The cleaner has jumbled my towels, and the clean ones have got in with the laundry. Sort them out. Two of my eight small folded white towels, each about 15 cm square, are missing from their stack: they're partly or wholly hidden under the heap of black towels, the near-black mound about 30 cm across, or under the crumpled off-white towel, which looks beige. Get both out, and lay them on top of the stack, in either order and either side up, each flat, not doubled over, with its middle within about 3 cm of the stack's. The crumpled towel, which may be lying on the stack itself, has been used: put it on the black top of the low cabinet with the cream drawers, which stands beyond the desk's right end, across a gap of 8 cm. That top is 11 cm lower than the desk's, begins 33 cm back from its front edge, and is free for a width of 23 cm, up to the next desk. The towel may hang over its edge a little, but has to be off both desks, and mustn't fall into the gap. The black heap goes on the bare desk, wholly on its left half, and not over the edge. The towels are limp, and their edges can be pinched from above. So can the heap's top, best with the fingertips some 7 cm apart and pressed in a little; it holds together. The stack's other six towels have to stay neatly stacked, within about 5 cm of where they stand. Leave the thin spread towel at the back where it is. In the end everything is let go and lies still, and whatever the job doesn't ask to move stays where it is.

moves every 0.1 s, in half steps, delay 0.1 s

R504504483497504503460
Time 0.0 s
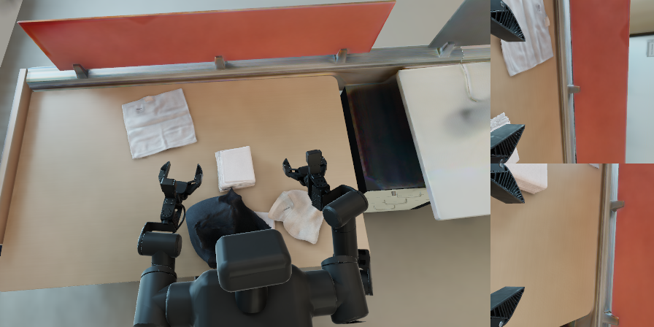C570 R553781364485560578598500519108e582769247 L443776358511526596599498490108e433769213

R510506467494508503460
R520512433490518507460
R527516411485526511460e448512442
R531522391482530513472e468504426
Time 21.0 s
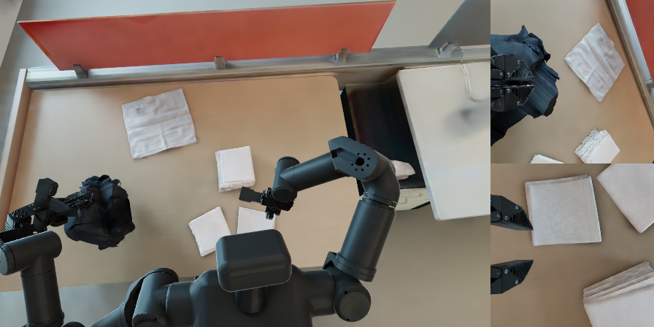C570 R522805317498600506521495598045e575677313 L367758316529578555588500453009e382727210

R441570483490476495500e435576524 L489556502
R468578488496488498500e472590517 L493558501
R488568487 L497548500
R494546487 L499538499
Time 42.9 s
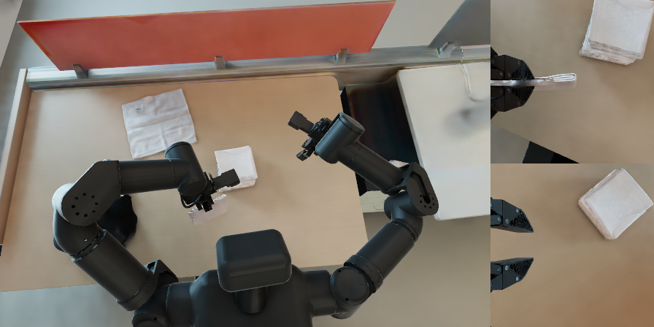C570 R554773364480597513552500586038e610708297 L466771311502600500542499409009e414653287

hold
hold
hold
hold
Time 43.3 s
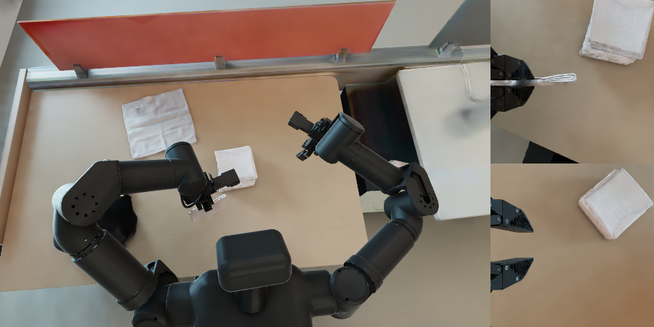C570 R554773364480597513552500586038e610708297 L466771311502600500542499409009e415653287

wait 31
L516500512501504501491
L533500524504506502491
L564502547507512502491
L585504564508516503491
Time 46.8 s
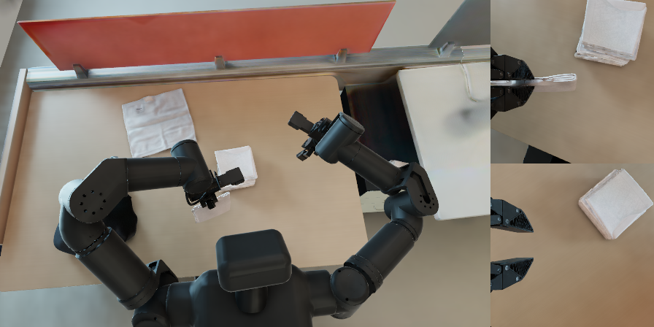C570 R554773364480597513552500586038e610708297 L470771314501600502539502408009e420653289

L601504576510520505491
L605504580510520505491
L575510589508514503491e563554546
L542518594506508500491e530568545
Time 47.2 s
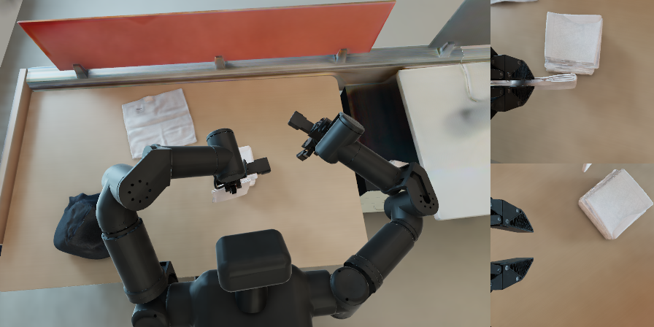C570 R554773364480597513552500586038e610708297 L489771330498600509527509404009e439655297

L514530590
L498532588
L486536586
L483538583e506564527
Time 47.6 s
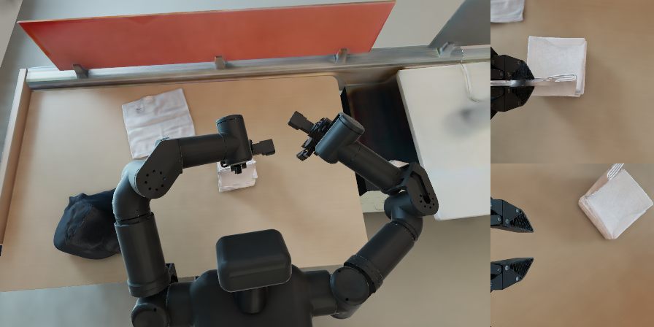C570 R554773364480597513552500586038e610708297 L491776349499599511524511404009e443666304

L483546577e506574527
L491556568
L493564563
L488568562
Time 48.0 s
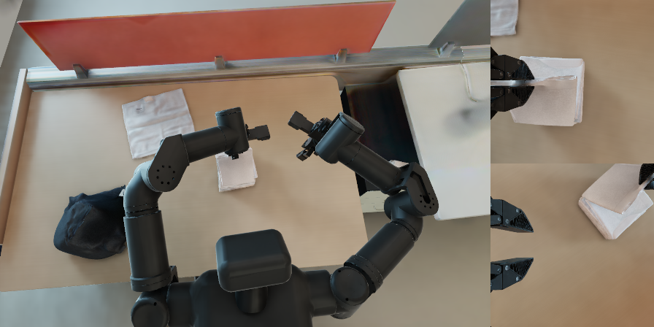C570 R554773364480597513552500586038e610708297 L489784366499599511524511404009e445679308

L488572552e512596516
L494574541
L500568524
L499560520
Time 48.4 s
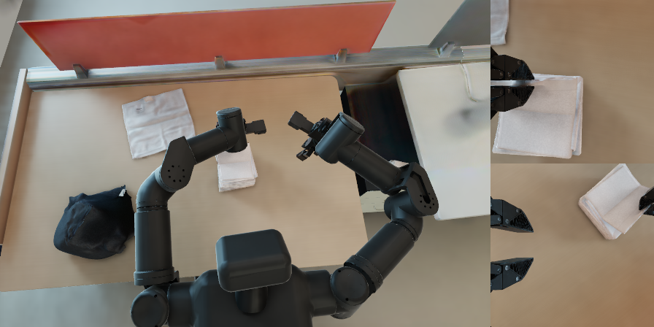C570 R554773364480597513552500586038e610708297 L486797377498599512524512404009e448695311

L505548512
L508542503
L509524498
L507512493
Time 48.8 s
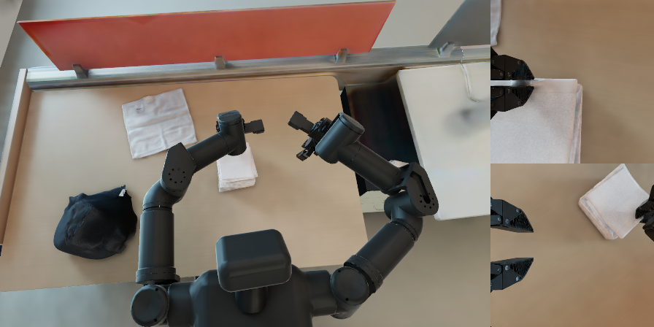C570 R554773364480597513552500586038e610708297 L485804381498599511524511404009e449708310

L504504496
hold
hold
hold
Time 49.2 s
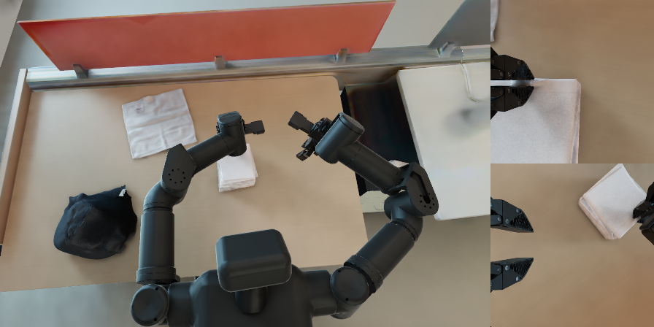C570 R554773364480597513552500586038e610708297 L486805380499599510525510404009e450709310

hold
hold
L500498500500502500531
L500496500500502500531
L497492500500500500527
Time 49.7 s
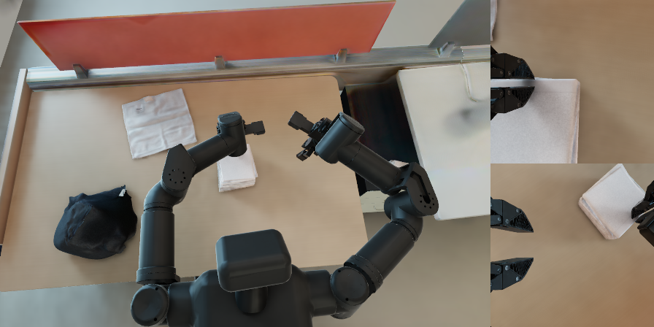C570 R554773364480597513552500586038e610708297 L486805380499599510524510403021e450709310

L496488501501498501511
L496472501500490500500
L499456501500484497500
L501420504503470494500e494474503
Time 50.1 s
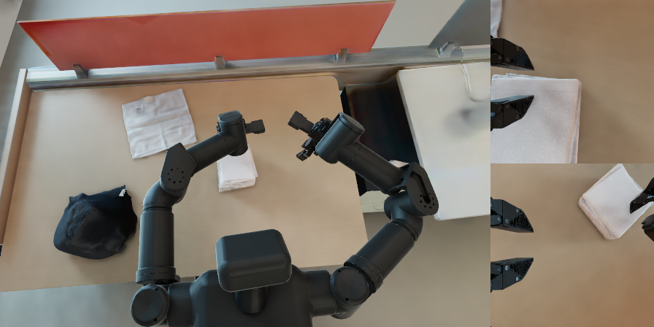C570 R554773364480597513552500586038e610708297 L486802379498599510528510405039e449707310

L500394503502458493500e500464503
L484396485502450490500
L466408466505446490500
L442436433502446487500
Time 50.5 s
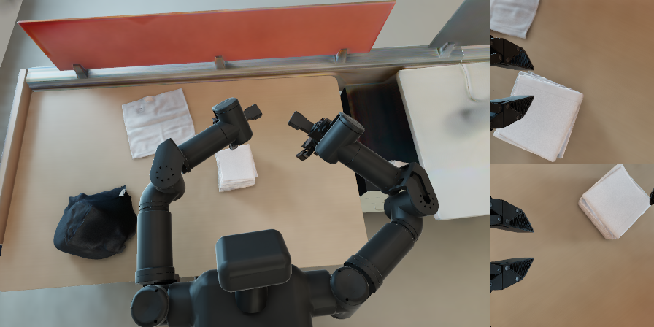C570 R554773364480597513552500586038e610708297 L483785377499599511555510417039e446702311

L418442415502440490500e358466480
L389438393502428490500e305458455
L372426370502416487500e263450423
L349416351501402489500e238444389
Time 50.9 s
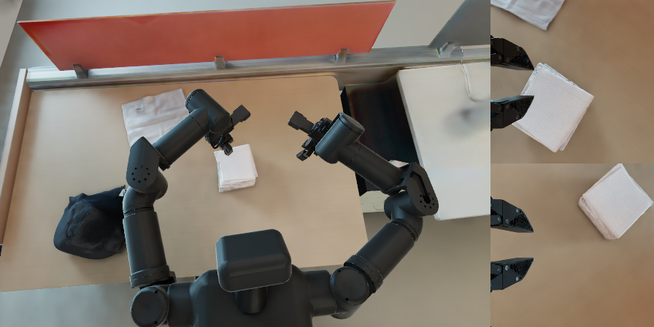C570 R554773364480597513552500586038e610708297 L478781369503599514570508429039e432697309

L325414327495390488500e227448356
L318422317488390492500e250454340
L324436314482398495500e286464335
L365460345482424498500e348476362
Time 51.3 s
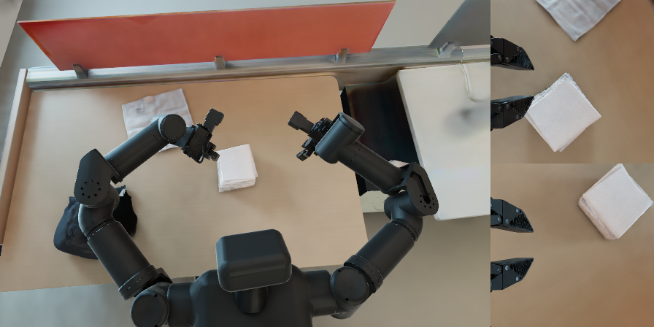C570 R554773364480597513552500586038e610708297 L462771355505598520593503463039e405691297

L426482403489460499500e419488411
L480494466499490499500
L493498495
hold
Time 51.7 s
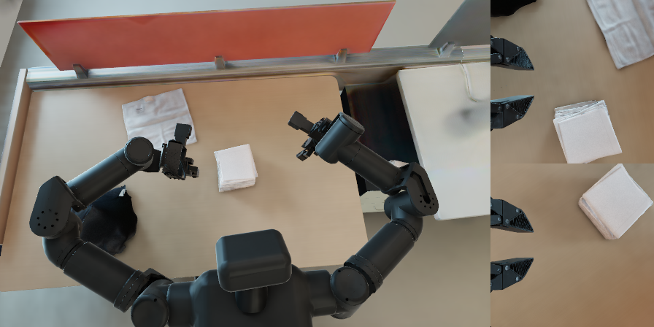C570 R554773364480597513552500586038e610708297 L448767339501599515599501488039e387689281

hold
hold
hold
hold
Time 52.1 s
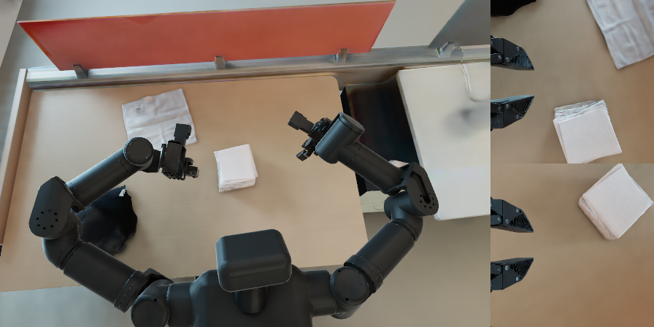C570 R554773364480597513552500586038e610708297 L448767339501599515599500488039e387689280

hold
hold
hold
hold
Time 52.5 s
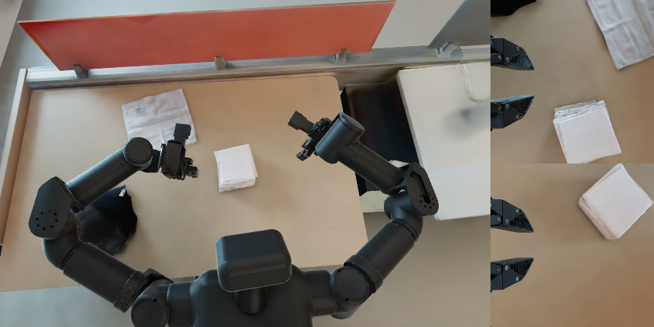C570 R554773364480597513552500586038e610708297 L448767339501599515599500488039e387689280

hold
hold
hold
hold
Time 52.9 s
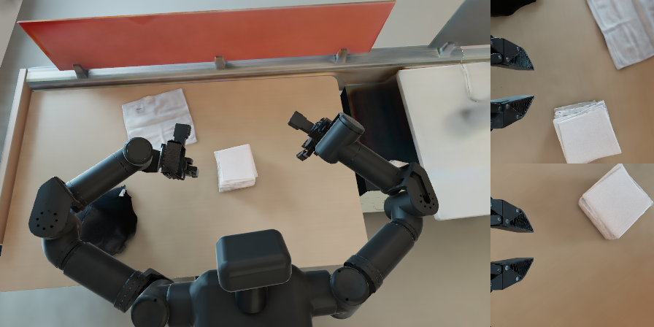C570 R554773364480597513552500586038e610708297 L448767339501599515599500488039e387689280

done
